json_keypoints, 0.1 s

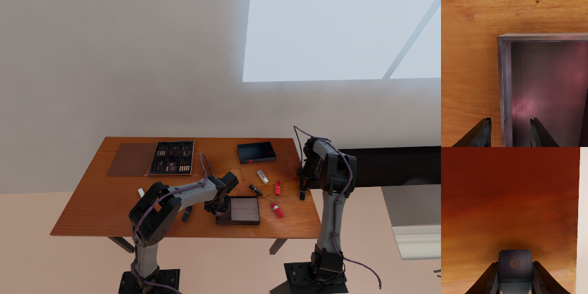R 364 -385 19, -39 14 -91, -36 -93 1, 20. L 262 54 43, 14 0 -99, -6 -100 -1, 25. Camera -116 54 884, 66 -3 -75, -5 -100 0
{"right": {"points": [411.0, -401.7, 128.0, 371.3, -366.3, 18.6, 357.2, -403.4, 18.9]}, "left": {"points": [245.5, 54.2, 161.7, 260.7, 31.2, 42.7, 263.6, 76.6, 43.0]}}

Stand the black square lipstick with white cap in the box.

{"right": {"points": [392.9, -388.1, 165.4, 362.6, -367.0, 50.7, 355.9, -385.9, 50.8]}, "left": {"points": [246.3, 53.4, 185.6, 260.7, 30.9, 66.3, 263.8, 76.7, 66.9]}}
